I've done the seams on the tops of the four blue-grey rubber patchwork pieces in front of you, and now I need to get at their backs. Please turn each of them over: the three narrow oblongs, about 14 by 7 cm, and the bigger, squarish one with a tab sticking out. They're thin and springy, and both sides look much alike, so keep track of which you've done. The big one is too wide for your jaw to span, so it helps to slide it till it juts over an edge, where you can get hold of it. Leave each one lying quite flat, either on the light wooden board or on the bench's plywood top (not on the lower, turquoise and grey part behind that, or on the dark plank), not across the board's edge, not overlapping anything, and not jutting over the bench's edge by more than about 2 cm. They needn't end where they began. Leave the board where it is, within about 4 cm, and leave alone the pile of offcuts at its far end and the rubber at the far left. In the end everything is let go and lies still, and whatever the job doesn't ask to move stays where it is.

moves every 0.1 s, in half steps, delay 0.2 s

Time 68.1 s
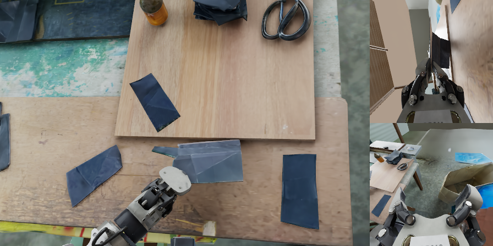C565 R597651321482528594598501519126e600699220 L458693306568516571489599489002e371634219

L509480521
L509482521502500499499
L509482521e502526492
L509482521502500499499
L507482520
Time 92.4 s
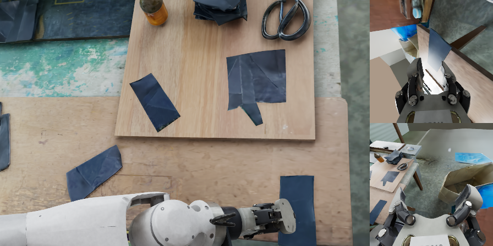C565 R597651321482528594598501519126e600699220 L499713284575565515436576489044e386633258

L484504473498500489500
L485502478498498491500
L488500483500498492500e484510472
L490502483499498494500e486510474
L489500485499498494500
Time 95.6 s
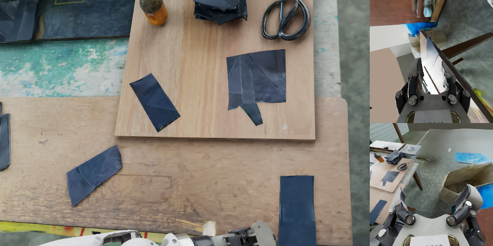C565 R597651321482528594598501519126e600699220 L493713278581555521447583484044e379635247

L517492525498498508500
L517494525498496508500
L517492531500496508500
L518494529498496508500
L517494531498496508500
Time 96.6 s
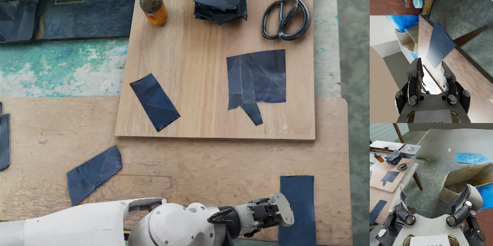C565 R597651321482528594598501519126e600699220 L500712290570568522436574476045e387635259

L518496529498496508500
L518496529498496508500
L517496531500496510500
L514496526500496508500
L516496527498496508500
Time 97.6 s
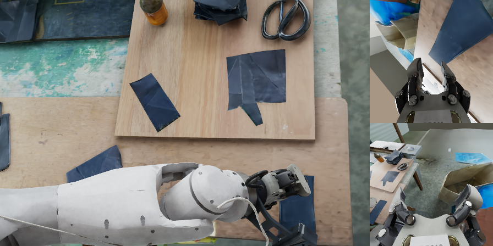C565 R597651321482528594598501519126e600699220 L507713303555580523427560466045e399636271

L515498524499496506500e525506516
L514498526498496508500
L516502527498496508500
L518500529498496508500
L516500528498496510500
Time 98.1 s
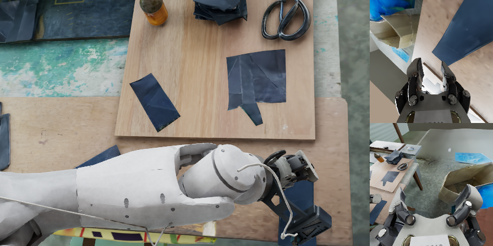C565 R597651321482528594598501519126e600699220 L510714308549584522425554462045e406636276

L517500531498496510500
L517500531498496508500
L514500526500496508500e538474520
L509508514e528474513
L502516507
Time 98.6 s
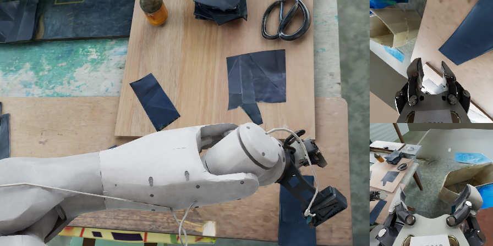C565 R597651321482528594598501519126e600699220 L513715314542588521423547457045e414636280

L498518501
L500512498
L501510496
L501508494e505486503
L499506494e505482503
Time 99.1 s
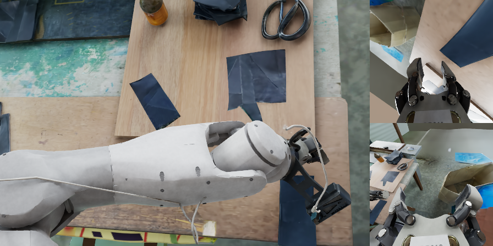C565 R597651321482528594598501519126e600699220 L513718315541588522422547458045e417633281

L498502493
L497502485
L497502479
L497502485
L497502487
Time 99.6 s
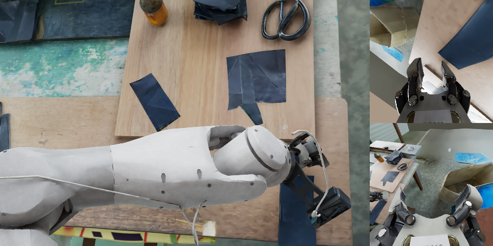C565 R597651321482528594598501519126e600699220 L513718313541588523422547458044e417632282

L496502485
L496502483
L496502483
L497504485
L497504485e500490500
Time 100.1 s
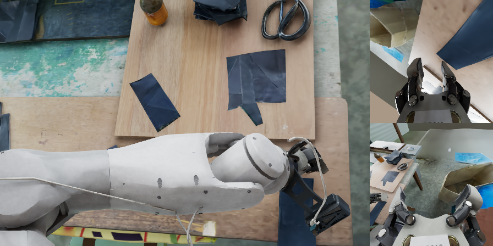C565 R597651321482528594598501519126e600699220 L513718311541588523422547458044e416631281

L497504485e500488500
L496504485
L497504485
L497504485
L497504485
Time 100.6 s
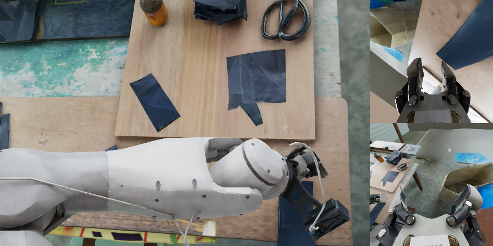C565 R597651321482528594598501519126e600699220 L512718309541588523422547458044e415630281

L496504485
L496504485
L496504485
L497504485
L497504485
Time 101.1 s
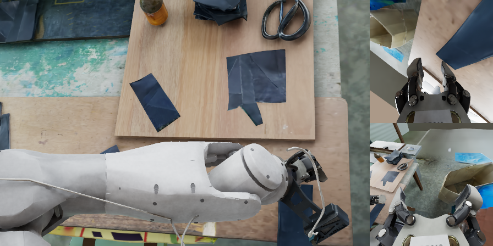C565 R597651321482528594598501519126e600699220 L512718307541588523422547458044e415630281

L497504485
L497504489
L498504491
L498506493
L498504493
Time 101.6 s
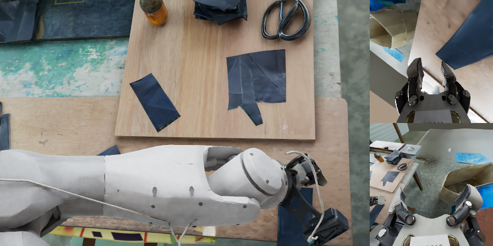C565 R597651321482528594598501519126e600699220 L512718305541588523422547458044e414630281

L498504493
L497504495
L499504496
L499504496
L499504496
L499504498
L499502498
L499502498
L499502498
L499502498
L499502498
L499502498
L499502498
L500492500
L500480500
L494478492501504494500
L492478490505504487500
L487482487508504485500
L490486489505504489500
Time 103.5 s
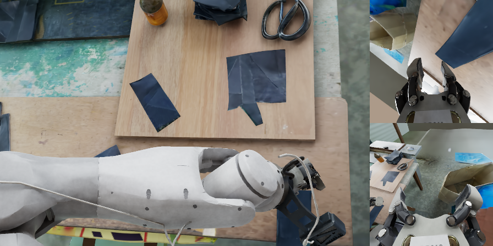C565 R597651321482528594598501519126e600699220 L510716302545586522423550460044e410629279

L491490487504504491500
L490490489507504487500
L486494482505506487500
L484494482505504487500
L486492482507504487500
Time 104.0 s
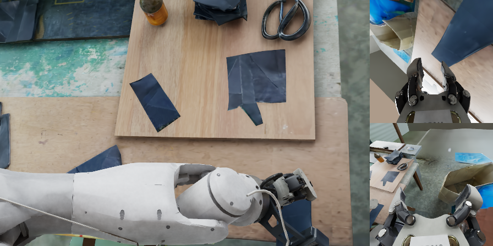C565 R597651321482528594598501519126e600699220 L506715297555581522427559466044e402630274

L492494490504504491500
L492494490504504491500
L488490489507504487500
L484494482505504487500
L484494482505504487500
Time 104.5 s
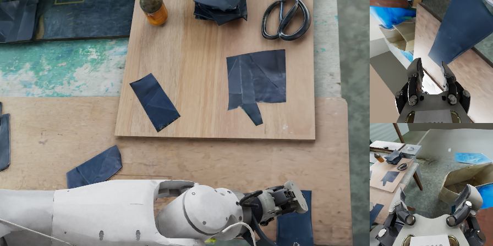C565 R597651321482528594598501519126e600699220 L503714292563574522431567471044e394631268

L486494482507504487500
L490494491504502491500e477510476
L490494491504504491500e477510474
L490490491507504489500
L485494484507504487500
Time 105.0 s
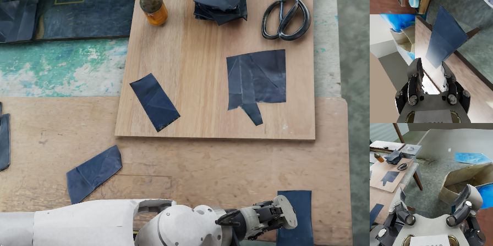C565 R597651321482528594598501519126e600699220 L499714286570568522436574477044e387632261

L486494482505504487500
L484496482505504487500
L490494491506504491500
L488496491504502493500
L488492489507504489500
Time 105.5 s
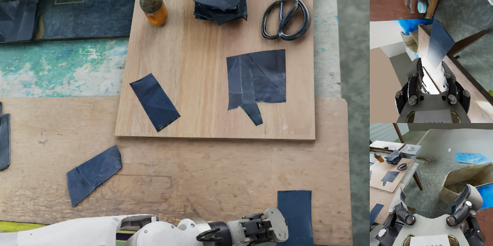C565 R597651321482528594598501519126e600699220 L496714281577561521442579481044e383633254

L484496482505504487500
L484498482505504487500
L481498483507504489500
L484498490506504493500
L490504489504502493500
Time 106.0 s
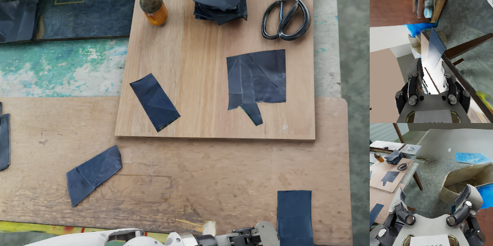C565 R597651321482528594598501519126e600699220 L493713275584551519450586487044e379634248

L495508488506502493500
L495512488
L502512499
L511514505
L513512505e508520510
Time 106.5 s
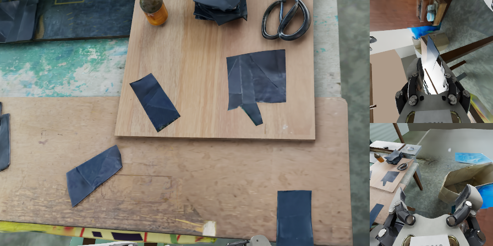C565 R597651321482528594598501519126e600699220 L492716271586548518453588489044e378636246

L515508508e506518510
L516504512
L518502512
L516500512
L513498513
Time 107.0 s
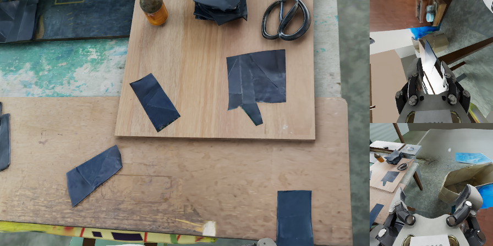C565 R597651321482528594598501519126e600699220 L496719270586548518453588489044e380639250

L513498515
L513498515
L513496513
L511496513
L509496514
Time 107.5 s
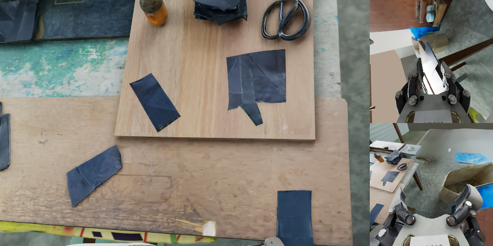C565 R597651321482528594598501519126e600699220 L498720270586548518453588489044e382640252

L507496514
L509496514
L509496514
L511494515
L511494515
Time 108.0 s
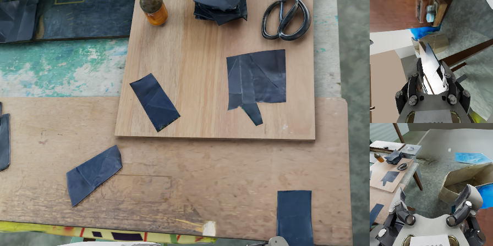C565 R597651321482528594598501519126e600699220 L500720271586548518453588489044e383641254

L511494515
L509496514
L509496514
L509496514
L507494514
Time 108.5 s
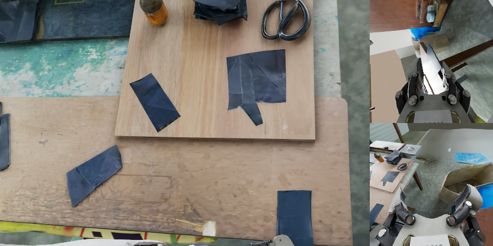C565 R597651321482528594598501519126e600699220 L502720272586548518453588489044e385642255

L505494514
L503494513
L503494513
L503494513
L503494513
L502496509
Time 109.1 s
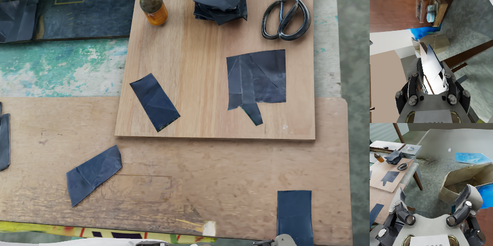C565 R597651321482528594598501519126e600699220 L502720272586548518453588489045e385642256

L501496506
hold
hold
hold
hold
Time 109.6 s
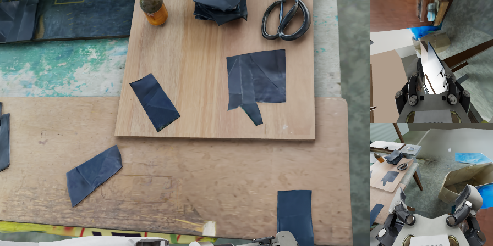C565 R597651321482528594598501519126e600699220 L503719273586548519453588490045e385642256

L500500500500500498460
L500498500500500498460
L499496498498500500468
L499492498498500500488
L498490500
L498486500
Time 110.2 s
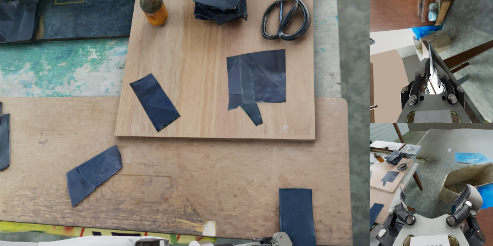C565 R597651321482528594598501519126e600699220 L503718273586547519455588490004e384641255

L494480507500498498500
L490478514503496497498
L491478519503496495499
L493476519502496492499
L491476519502496492499
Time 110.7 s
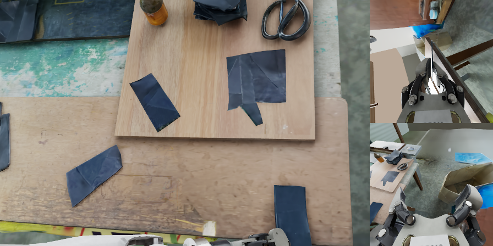C565 R597651321482528594598501519126e600699220 L501713276587544521457590490003e383639253

L491476520504496493499
L491476520504496493499
L493478519502496492499
L491478519501496494499
L491478520503496495499
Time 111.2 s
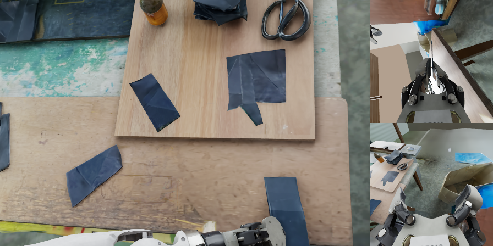C565 R597651321482528594598501519126e600699220 L499708281589539525463592490003e380637250

L491474520504494493499
L491474519502494492499
L491476519502496492499
L493476519504496493499
L491478520504496493499
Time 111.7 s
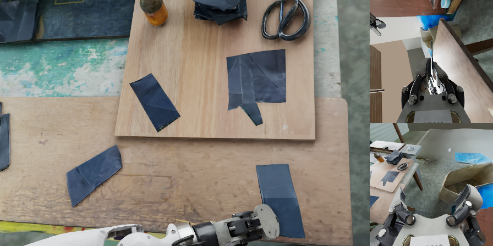C565 R597651321482528594598501519126e600699220 L497702285590533529468594491003e379636247

L491478519502496492499e492502484
L491478520501496494499e492502484
L491478520503494495499
L489478520504494493499
L489478518502496492499
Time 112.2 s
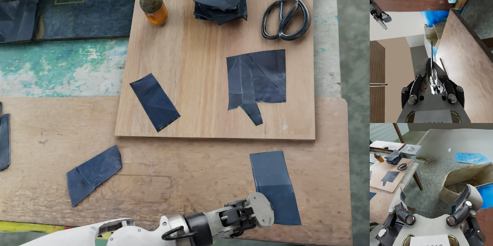C565 R597651321482528594598501519126e600699220 L495697290590527534474596492003e377635244

L489478518501496494499
L491476520504496493499
L491476520504496493499
L491480520503496495499
L491478520503496495499
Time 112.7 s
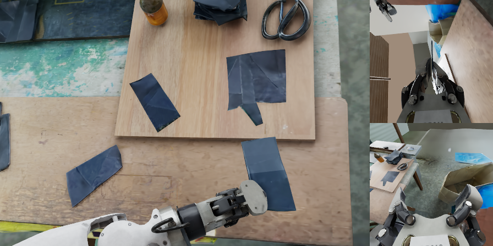C565 R597651321482528594598501519126e600699220 L493691295590521537480598493003e376634242

L491476519502496492499
L489476520502494492499
L489478520504494493499
L491476520504496493499
L490476522503496495499
